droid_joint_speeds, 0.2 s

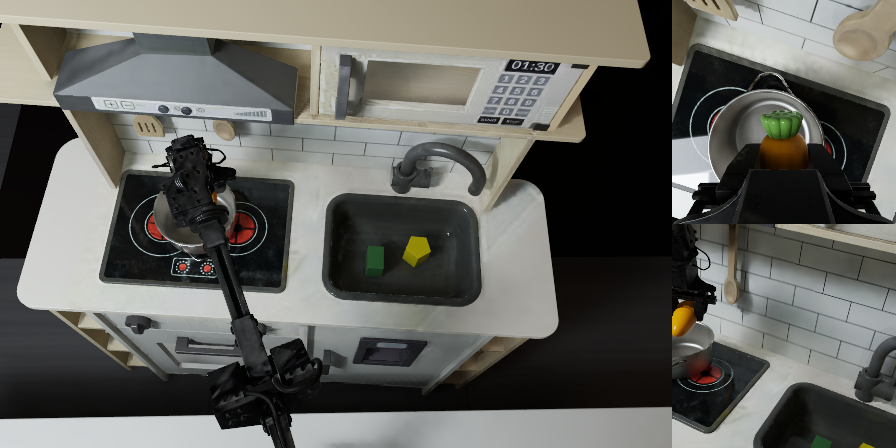R joints 22 20 -25 -3 78 6, 401 153 106, 29 8 -95, 27 -96 0, 35. Camera 0 0 843, 43 -5 -90, 0 -100 5

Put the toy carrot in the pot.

[0.09, 0.04, 0.12, -0.03, -0.15, 0.05, 1.00]
